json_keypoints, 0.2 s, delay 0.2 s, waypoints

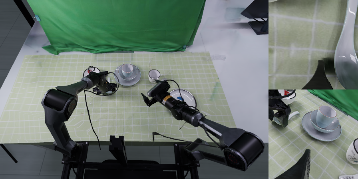R 293 -93 170, 73 50 -46, 64 -73 23, 98. L 349 151 24, 19 -13 -97, 15 -97 16, 60. Camera -108 4 880, 48 -1 -87, 1 -100 3
{"right": {"points": [205.6, -153.3, 225.2, 255.3, -50.2, 156.0, 331.5, -136.3, 183.4]}, "left": {"points": [325.9, 167.0, 140.9, 354.8, 112.1, 30.6, 342.6, 190.2, 17.6]}}

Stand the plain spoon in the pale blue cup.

{"right": {"points": [205.8, -154.1, 225.3, 255.5, -50.5, 156.6, 331.9, -136.9, 183.9]}, "left": {"points": [324.9, 165.4, 138.8, 353.7, 109.6, 29.0, 342.6, 188.0, 15.6]}}
